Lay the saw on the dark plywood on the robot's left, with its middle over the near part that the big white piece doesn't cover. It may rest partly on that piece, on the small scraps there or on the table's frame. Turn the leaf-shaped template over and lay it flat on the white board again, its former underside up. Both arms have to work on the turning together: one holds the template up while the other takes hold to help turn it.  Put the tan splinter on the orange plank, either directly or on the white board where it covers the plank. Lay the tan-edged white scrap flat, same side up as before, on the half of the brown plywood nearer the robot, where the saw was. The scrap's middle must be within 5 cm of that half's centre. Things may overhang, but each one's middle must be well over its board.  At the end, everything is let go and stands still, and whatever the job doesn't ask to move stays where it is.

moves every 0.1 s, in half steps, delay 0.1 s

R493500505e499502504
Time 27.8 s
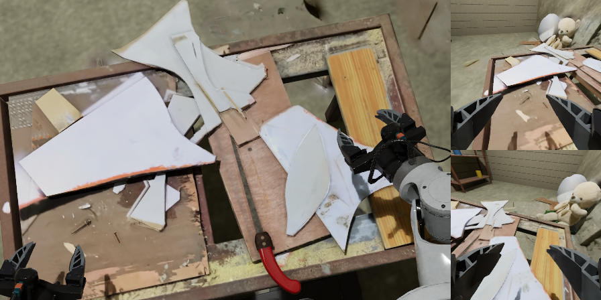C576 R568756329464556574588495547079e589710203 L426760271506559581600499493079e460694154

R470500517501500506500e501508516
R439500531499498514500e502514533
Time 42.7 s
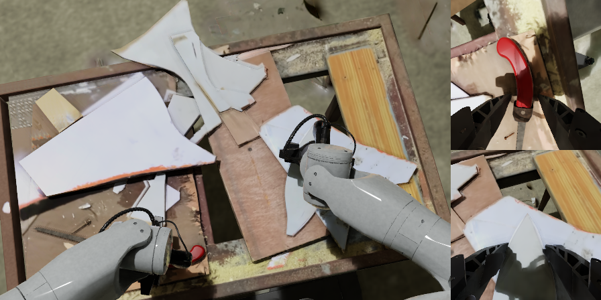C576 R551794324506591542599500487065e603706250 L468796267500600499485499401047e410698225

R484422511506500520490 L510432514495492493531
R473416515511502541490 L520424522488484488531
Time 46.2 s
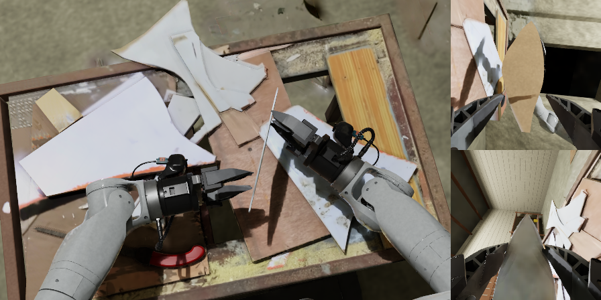C576 R526757331422497563502600507065e603708237 L517756300598503521501400509078e432715220

L514506501
L512502502
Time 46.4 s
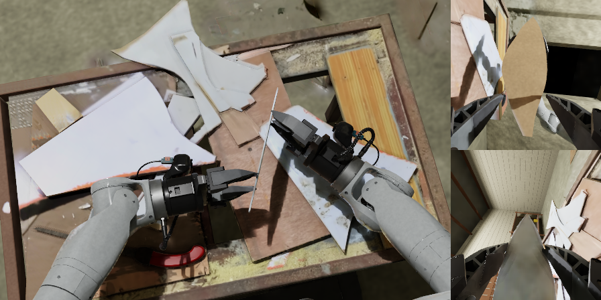C576 R526757331422497563502600507065e603708237 L519756300598504520502400509078e432715222

L506502501e489492514
Le487492514
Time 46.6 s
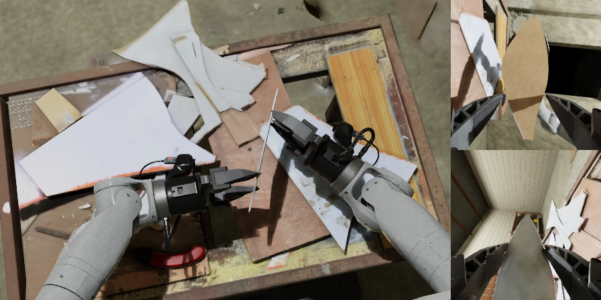C576 R526757331422497563502600507065e603708237 L520756300598503520502400509078e432715222

L498504498
hold
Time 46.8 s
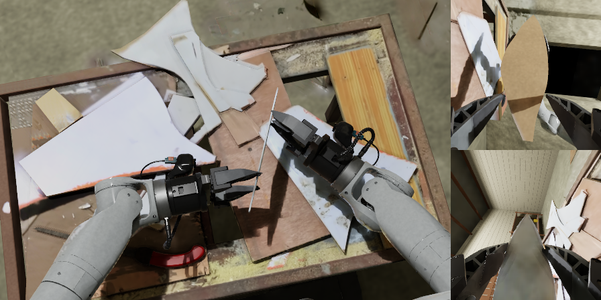C576 R526757331422497563502600507065e603708237 L520756300598504520502400509078e431714223

hold
hold
L498502500500500498472
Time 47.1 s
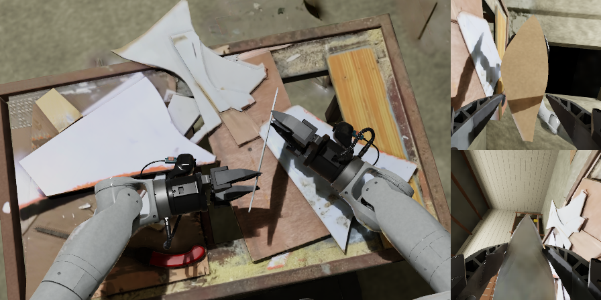C576 R526757331422497563502600507065e603708237 L520756300598504520502400509078e431714224

L498502500500500498472
L500502500500500500484
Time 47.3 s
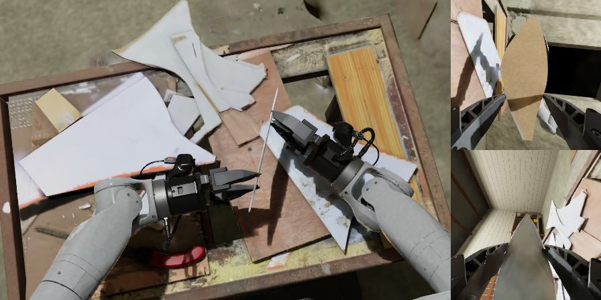C576 R526757331422497563502600507065e603708237 L519756300598503520501400509065e431714224

L502500500500500500488
L502500500500500500488
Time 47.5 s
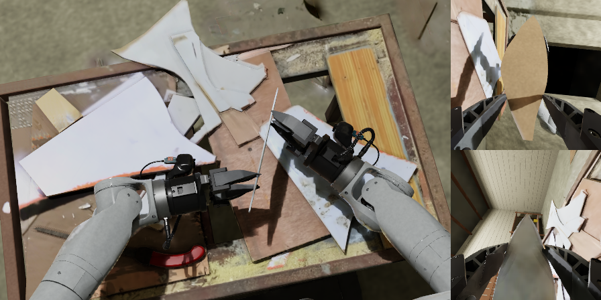C576 R526757331422497563502600507065e603708237 L519756300598503520501400509063e431714224

L500502498500500500488
hold
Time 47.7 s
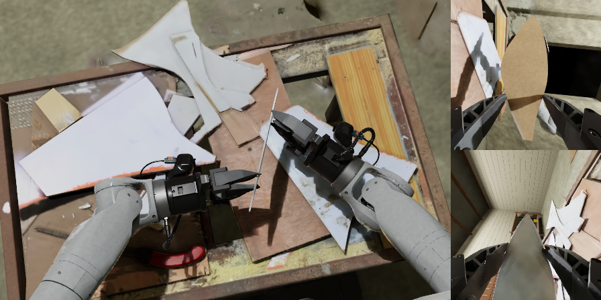C576 R526757332422497563502600507064e603708237 L519756300598503520501400509063e431714224

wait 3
R500500500500498500515
R500500500500498500515
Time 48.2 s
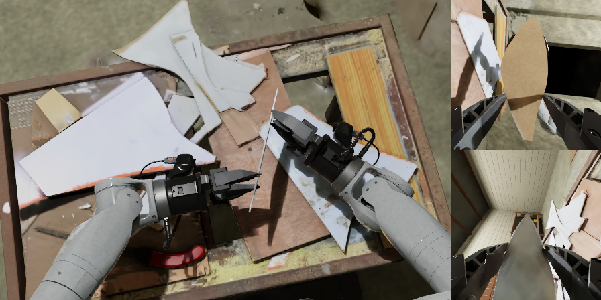C576 R526757331422497562502600507066e603708237 L519757300598503520501400509063e431714224

R500500502500500500511
hold
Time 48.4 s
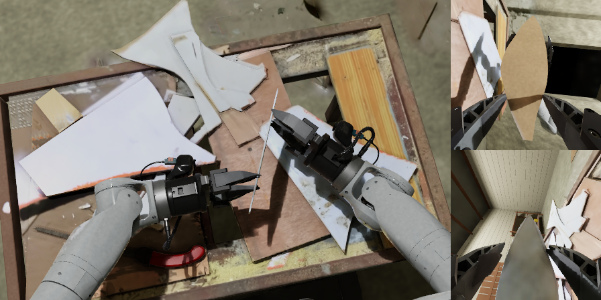C576 R526757332422497562502600507077e603708237 L519757300598503520501400509063e431714224

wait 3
R524502482
R547502466
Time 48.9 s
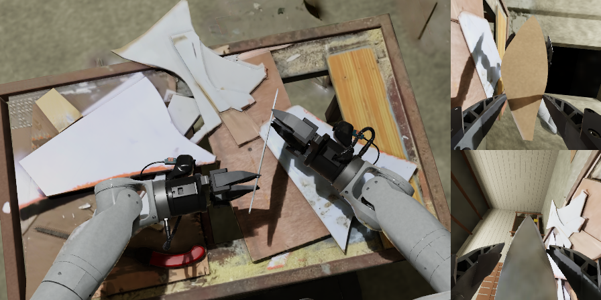C576 R526757331422497562502600507078e603708237 L519757300598503520501400509063e431714224

R590494466502498490500
R617484474506496481500 Le483488513
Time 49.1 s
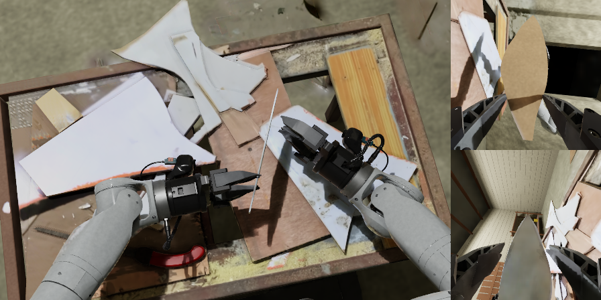C576 R532757327421498562503600507078e607705235 L519757300598503520501400509063e431714224

R632472503508492467500 L509504504508506510490e480484529
R627468526508490459500 L516514499518516522490
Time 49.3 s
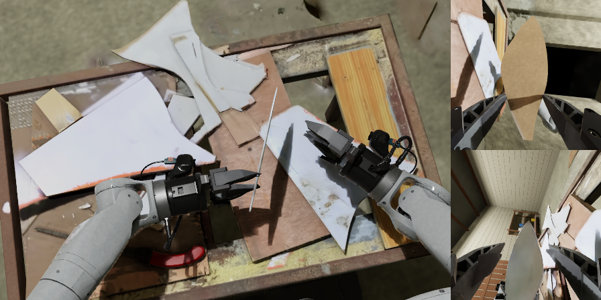C576 R545755326420503560511599509078e614698234 L520757300598504520502400508063e430713225

R625458548513488456500 L529516506531522530490
R620458552513488456500 L537524509540528538490
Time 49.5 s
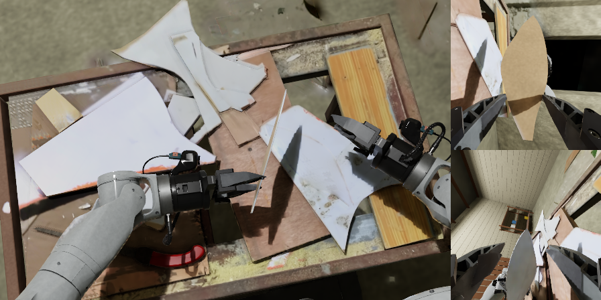C576 R558752329419514558526596513078e621689236 L522759300598512514513401499063e429712229

R595464565514488448500 L541522512541530540490
R567470576515486442500 L539522511543530543490
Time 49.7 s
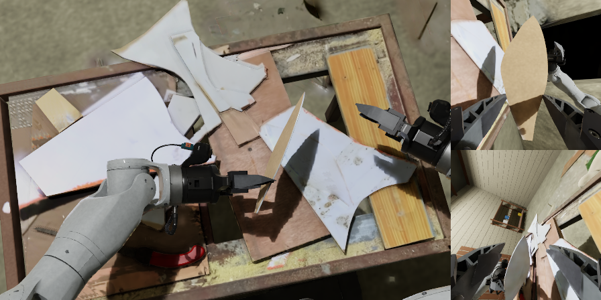C576 R569749334420525555541589518078e625681240 L525763301596526506526405483063e430710234

R532474567516484440500 L541522510543530541490
R512480555518484440500 L543520508543532541490
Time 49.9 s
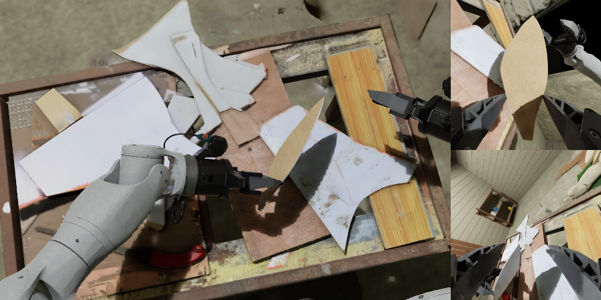C576 R576747342425540552559577525078e627675244 L529766302591541501539415465063e431709239

R493484548518482440500 L541522508541532542490e519476561
R487486548516482440500 L542522506541532542490e525474562
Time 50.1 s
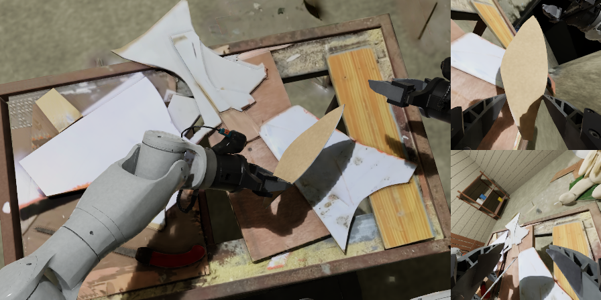C576 R577747348436558551576555534078e628671248 L534769304581558499548432444063e433706246

R478484553517482444500 L540526504541534542490
R473484558517482444500 L540528502541534542490
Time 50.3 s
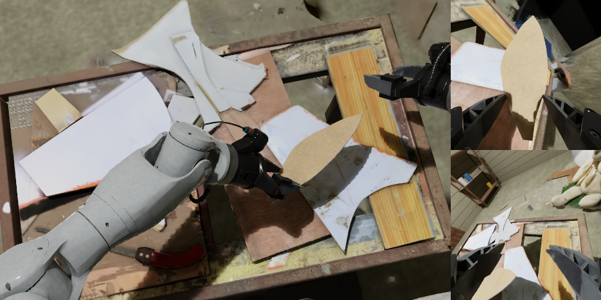C576 R577747351444566550583540540078e628671250 L537772305573568499550446432063e436705251

R467486553515486454500 L538530503541532542490
R464482548513488462500 L534532502541532542490
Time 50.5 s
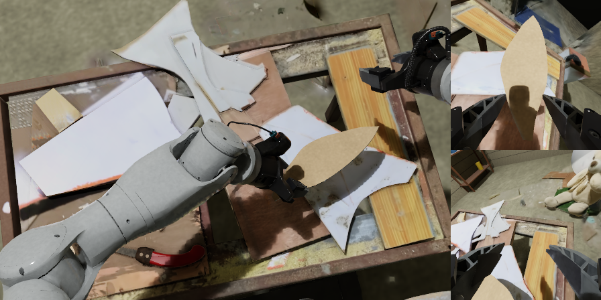C576 R576747356456575550586520546078e626673253 L540775306561579503549466420063e441703256

R473490534509490473500 L533538500535530539490
R475488526507492483500 L528546501532526537490
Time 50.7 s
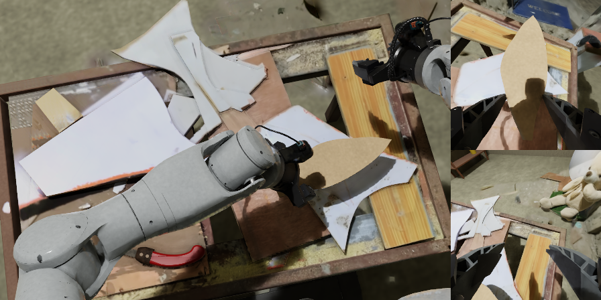C576 R573746361464578552586506550078e623676256 L544778307549586510543485411063e447702260

R488494512504496491500 L526556501517514519490
R489496504 L525564499503504505490e550494514
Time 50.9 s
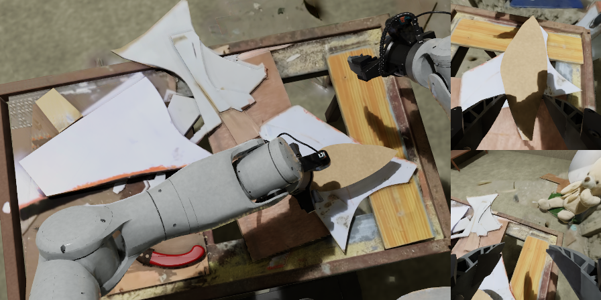C576 R572745363468579552585501552078e622678258 L548782307541590515537499407063e454701262

L510560502e537494509
L502546502
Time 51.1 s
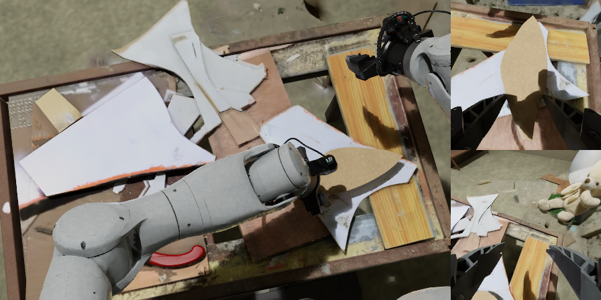C576 R571745363468579552585500552078e622678258 L551787307541590516536500407063e458701263

L500532502
L498526498
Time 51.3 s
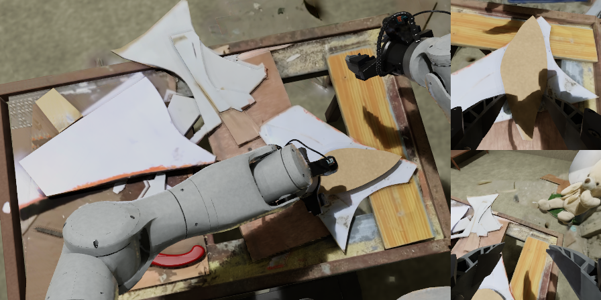C576 R571745363468579552585500552078e622678258 L552791308540590516536500407063e461701263

L498520498
Re503488505 L498516498
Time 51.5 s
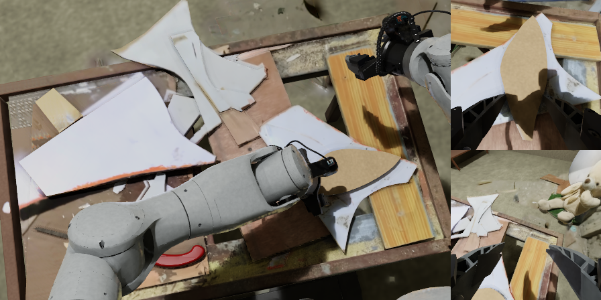C576 R571745363468579553585500552078e622678259 L552793308540590516536500407063e462701263

Re504488503 L496510497
R504498501 L496506497
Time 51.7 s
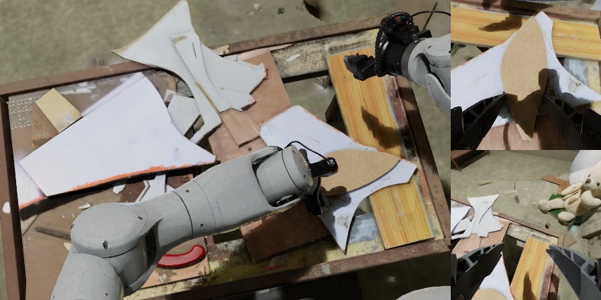C576 R571745363467579553585500552078e622677259 L552794308540590516536500407063e463701263

L496504497
L496504497
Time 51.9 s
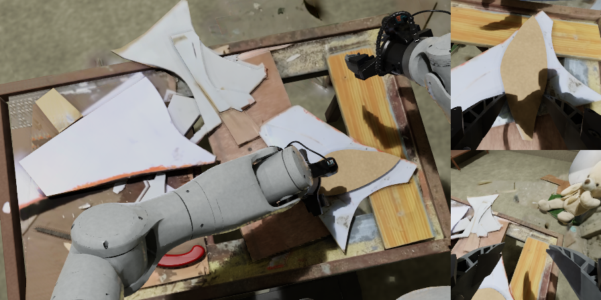C576 R571745363468579553585500553078e622677259 L552794308540590516536500407063e463701263

L496506497
L496504499
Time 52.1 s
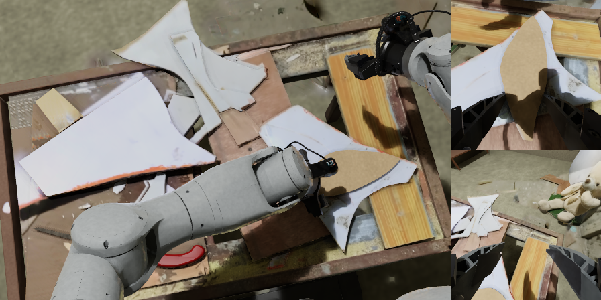C576 R571745363468579552585500553078e622677259 L552794308540590516536500407063e463701263

L496502499
hold
